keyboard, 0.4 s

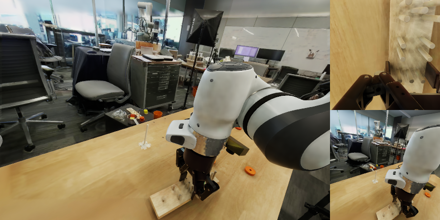R 114 365 248, 0 100 2, 49 2 -87, 54. Camera 399, 6 45 89, 99 -12 0

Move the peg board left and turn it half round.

> a1 f11 w6 q5 x41
